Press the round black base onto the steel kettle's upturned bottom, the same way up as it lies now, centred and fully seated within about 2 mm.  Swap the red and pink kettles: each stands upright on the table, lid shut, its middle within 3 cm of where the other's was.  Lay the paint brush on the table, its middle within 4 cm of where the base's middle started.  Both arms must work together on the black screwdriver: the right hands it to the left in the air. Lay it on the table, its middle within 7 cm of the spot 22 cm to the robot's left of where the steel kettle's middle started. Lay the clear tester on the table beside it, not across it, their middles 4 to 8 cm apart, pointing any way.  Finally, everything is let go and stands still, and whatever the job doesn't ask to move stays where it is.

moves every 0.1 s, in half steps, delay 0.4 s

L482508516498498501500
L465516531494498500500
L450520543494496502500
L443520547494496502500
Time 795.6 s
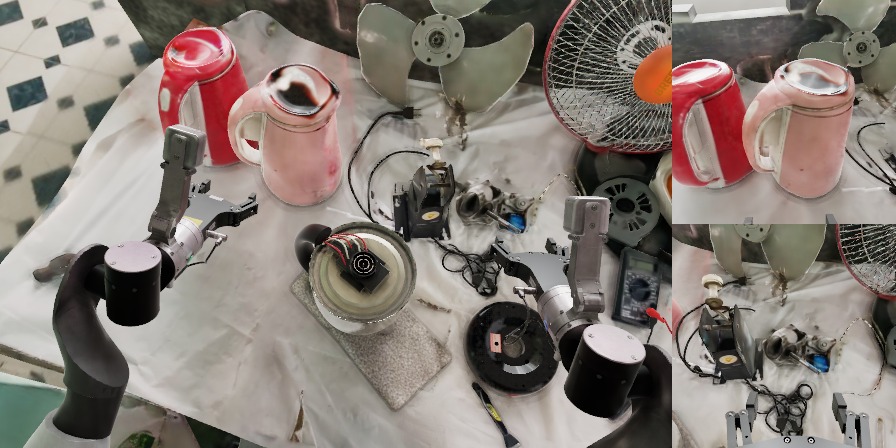C565 R569675324502558581600502496071e568666198 L456675347524558578595502470071e413666228

L450518543494496502500e468484540
L448516546494494502500e466480541
L446518546493496504500
L448518544493496504500
L454518542494496502495
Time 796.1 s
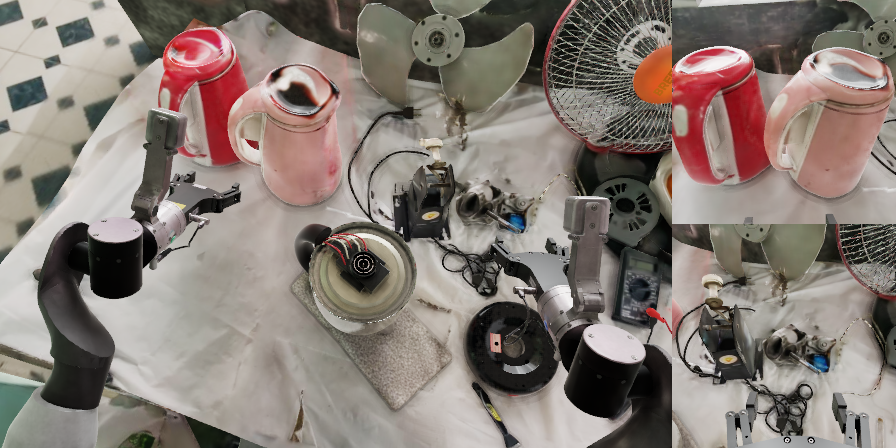C565 R569675324502558581600502496071e568666198 L447680354522563575596500472071e409665234

L458518537494498502495
L463514531494498502500e473476530
L468508528e474478526
L476504519
L485506514498498501500
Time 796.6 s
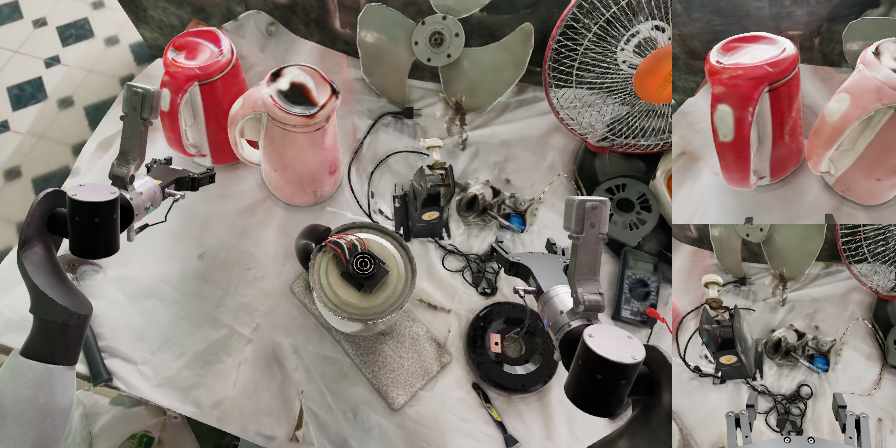C565 R569675324502558581600502496071e568666198 L435685365519567572597500475068e403660244

L487506514
L487504512498498501500e483484513
L486504510e479482512
L486504510
L488504510499500502500
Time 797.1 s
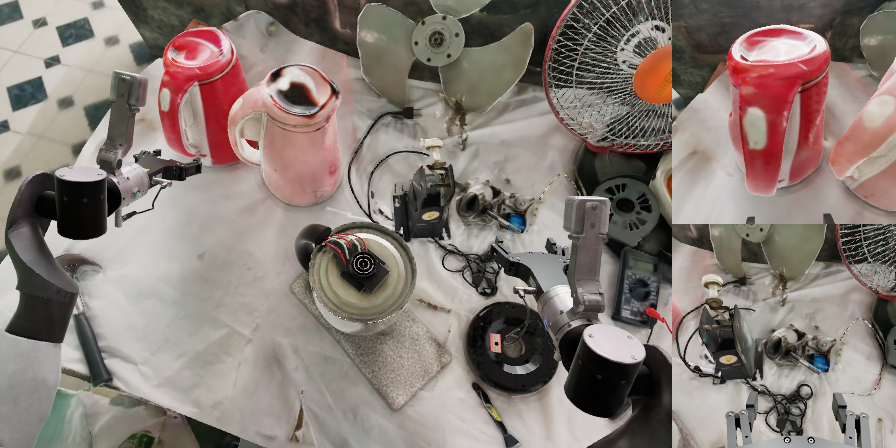C565 R569675324502558581600502496071e568666198 L429688370517569570597499477067e399657248

L489502511
L490500509
L495500504
Le491492505
Le491492505
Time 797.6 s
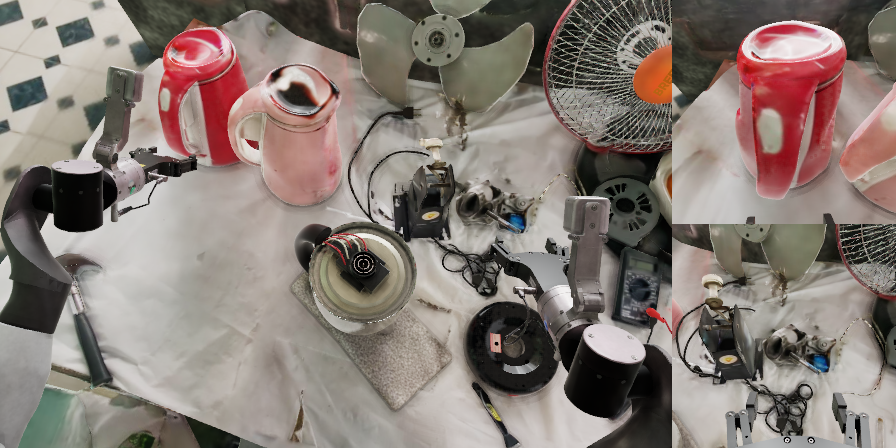C565 R569675324502558581600502496071e568666198 L426689372516570569597500477067e396654251

hold
hold
hold
hold
hold
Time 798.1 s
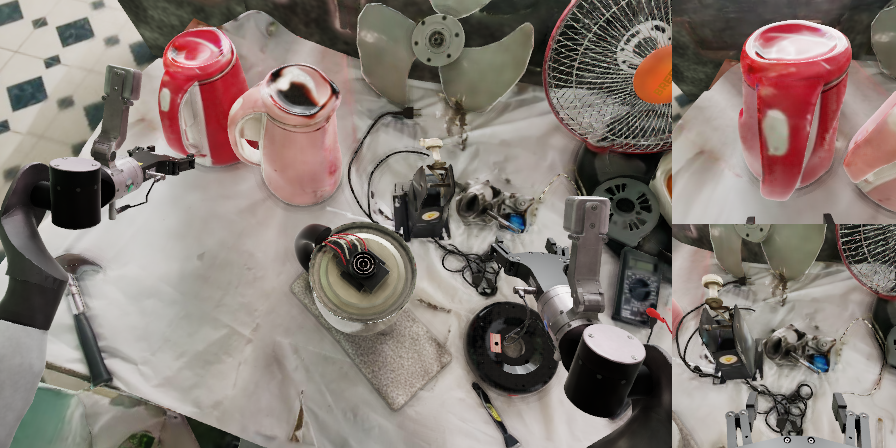C565 R569675324502558581600502496071e568666198 L425689373516570569597500477067e395653252

hold
L495514520498504501500
L492526538498508501500
L489518526
L494518522
L501522525500502500500
L503522524
L505516517499504498500
L506514515e502492516
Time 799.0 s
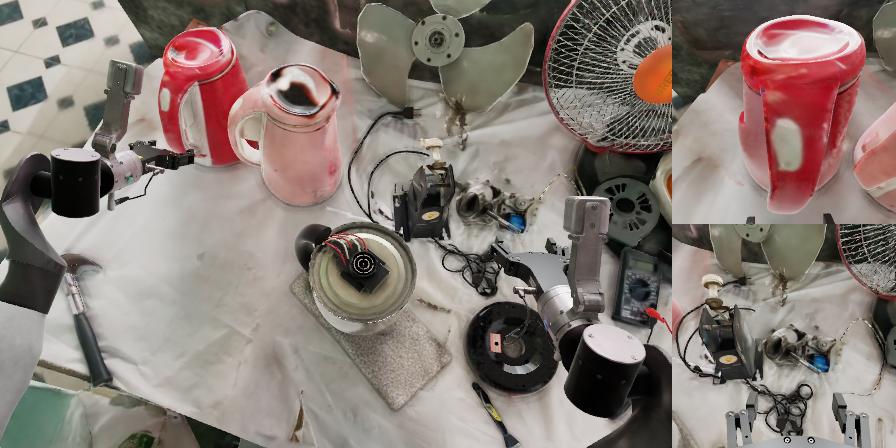C565 R569675324502558581600502496071e568666198 L424693378518571568597500474067e394650256

L503514512
L503512510
L505510509
L509510510
L509510510
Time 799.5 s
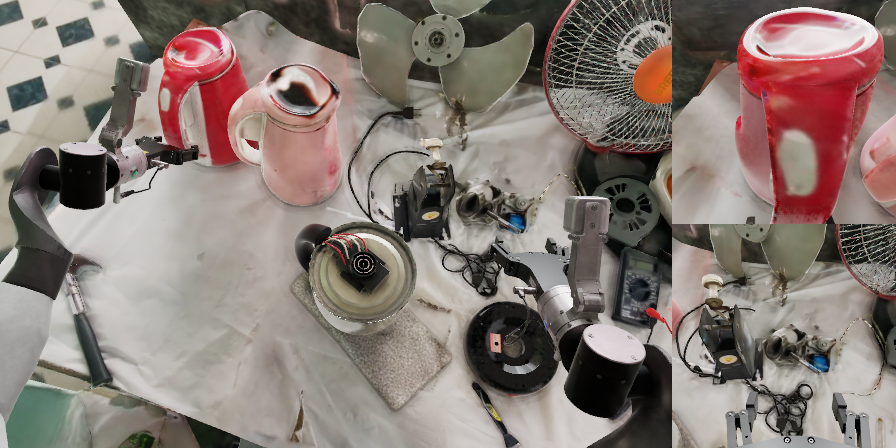C565 R569675324502558581600502496071e568666198 L424698383520571568596499472067e396649261

L508510508
L507506502500500500460
L504502501500500500460
L504500499500500500460
L504502499500500500463
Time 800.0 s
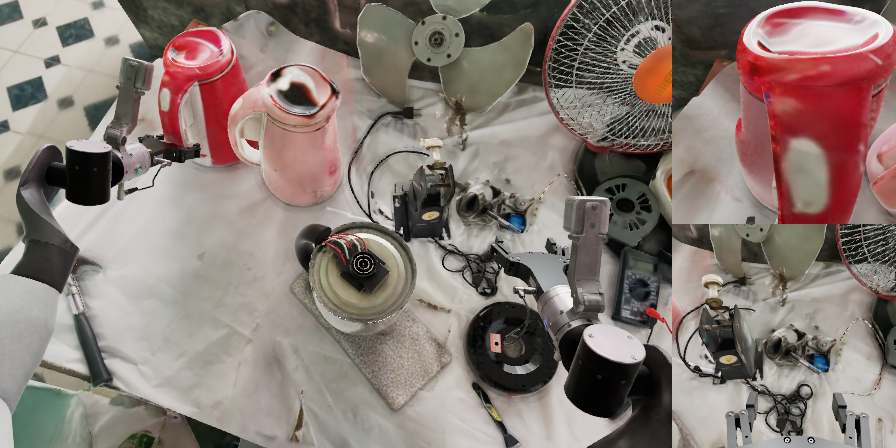C565 R569675324502558581600502496071e568666198 L424700386520571568596500472066e397648263

L504502499500500500464
L504500499500500500464
L504500499
L504502499
L504502499
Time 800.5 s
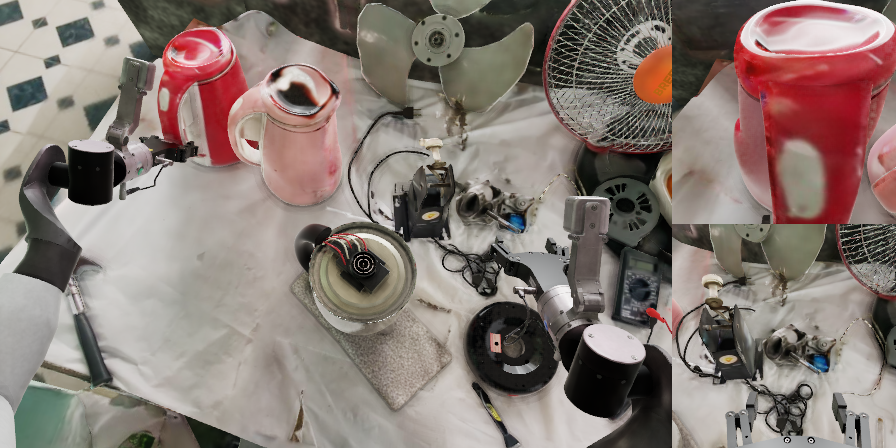C565 R569675324502558581600502496071e568666198 L424700386519571568596500472037e397648263

L504500499
L504500499
L504502499
L504502499
L504500499
L504500499
L504502499
L504502499
L504500499
L504500499
L495492495
L487482491499502498490
L462482482499508498490
L443488474500510500490
L430494472501510502490
L427498471501510502490
L451498481501506502490
L449498481501506502490
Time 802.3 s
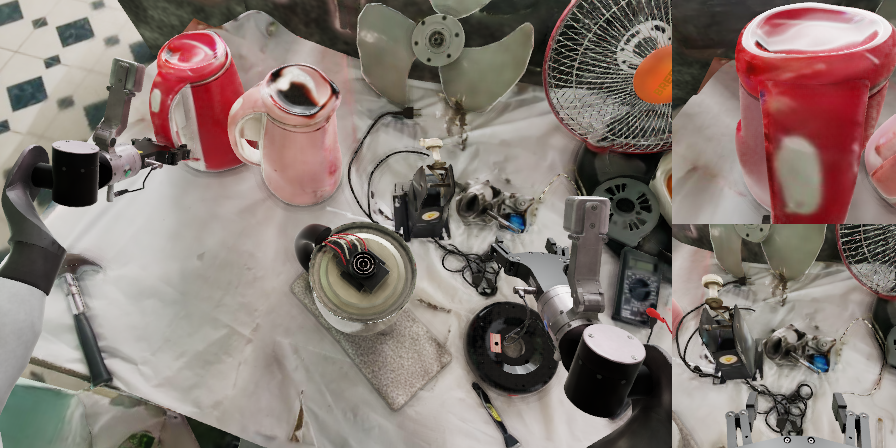C565 R569675324502558581600502496071e568666198 L420699383523571566595499469036e393646261

L443498474502510499490
L451498481
L449498481500506500490
L443496474499510498490
L453496482
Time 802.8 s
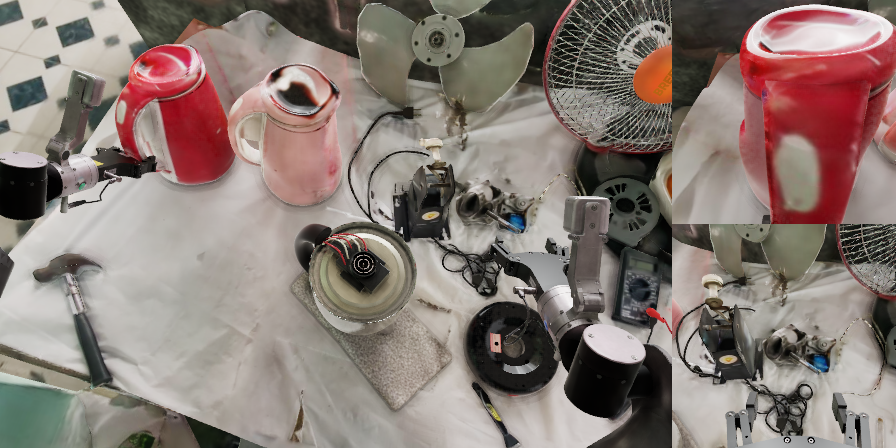C565 R569675324502558581600502496071e568666198 L407698377528571564592500460036e384640256

L451498481501504502490
L445498474502510499490
L451498482501506502490
L450498483499506502490
L452498478500508500490
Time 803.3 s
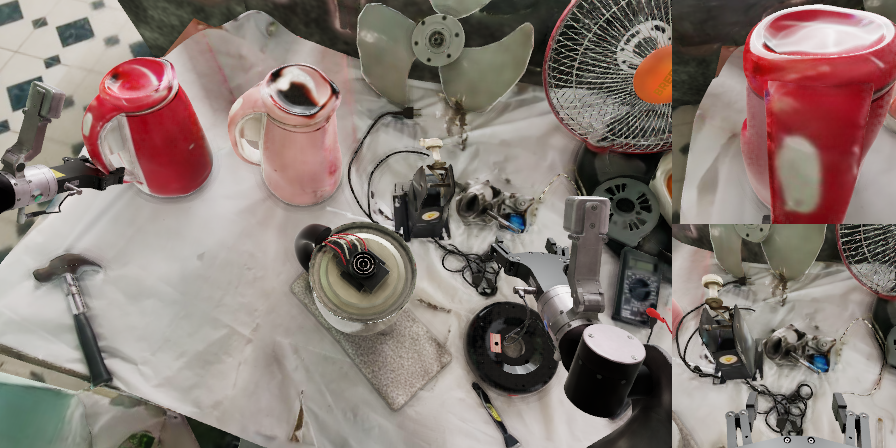C565 R569675324502558581600502496071e568666198 L395698371533571562589499454037e378634253

L453496482500506500490
L461498486
L468496488500504500490
L470496488
L474496491500504500490
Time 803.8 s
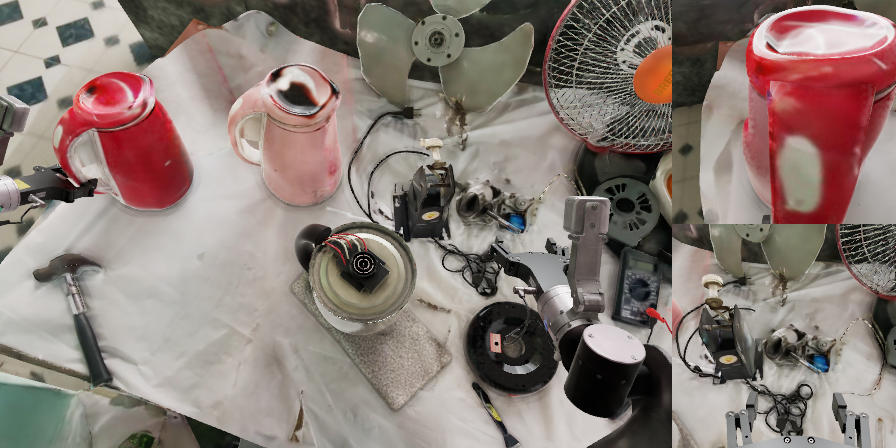C565 R569675324502558581600502496071e568666198 L383698366537571560585500447037e376630251

L479496493
L485496498
L489502497
L489506497502502499490
L489508497
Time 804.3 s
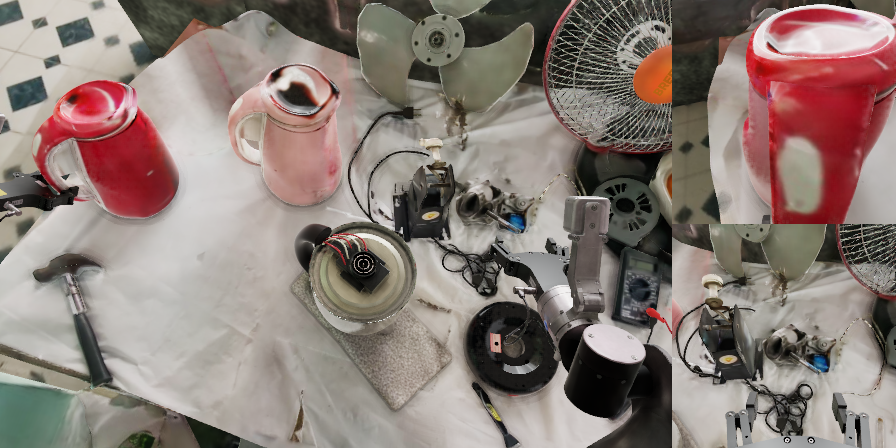C565 R569675324502558581600502496071e568666198 L376698362540571558583499444037e375628252

L491508498
L496506499
L499504498
L499504498
L499504498
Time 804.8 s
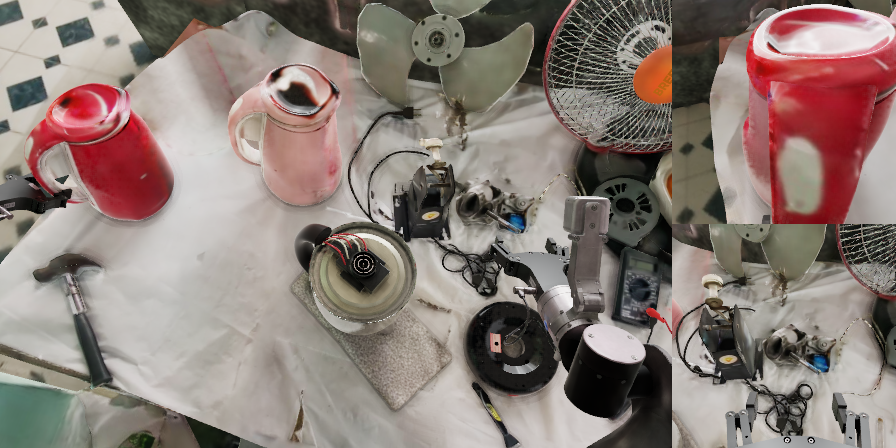C565 R569675324502558581600502496071e568666198 L373699362541571558582500443037e375628253

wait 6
L500502500498500501530
L502502499498500501530
L502500499500502500526
L504496501502502499509
L505496503
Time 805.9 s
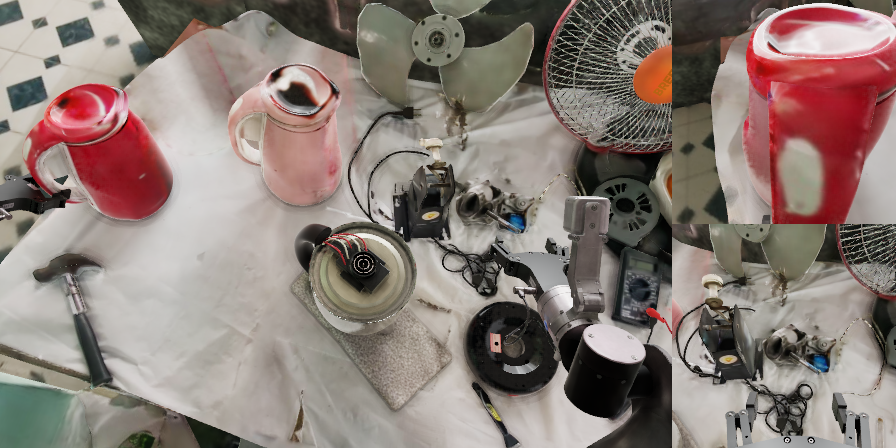C565 R569675324502558581600502496071e568666198 L373699361540571558582500443038e375629253

L505496503
L503496503
L503496503
L488496479
L471496454
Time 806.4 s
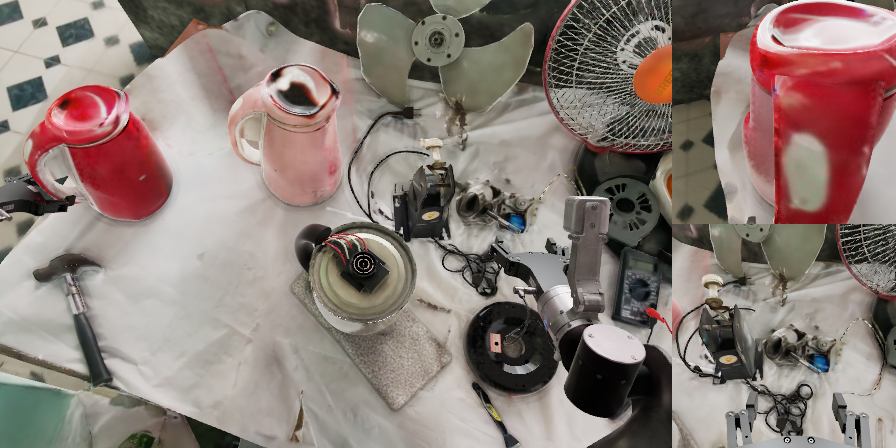C565 R569675324502558581600502496071e568666198 L373700361540571558582499443065e375628252

L470498461
L498506457499508502500
L522508444499514502500
L523514433497514503500
L543512444497516503500
L561512458497516503500
L571508465499516502500
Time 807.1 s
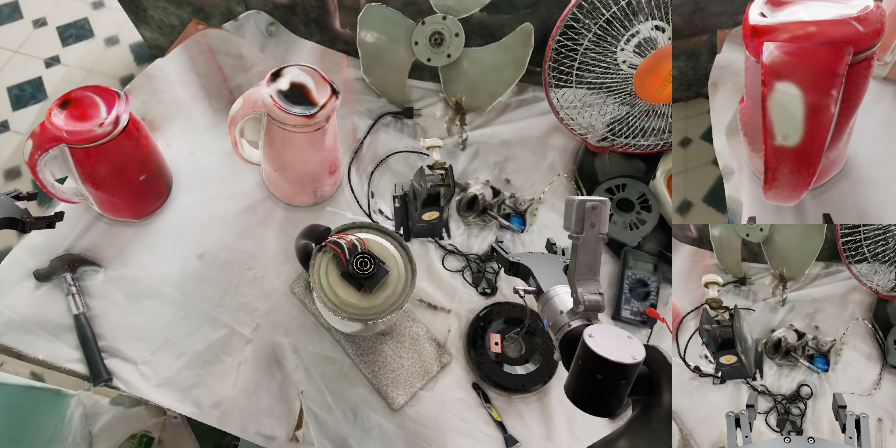C565 R569675324502558581600502496071e568666198 L370701352542571557581499441065e372625246

L546504479499512502500
L548496495498508501500
L564490507500506500500
L579486509500508500500
L556488507500506500500
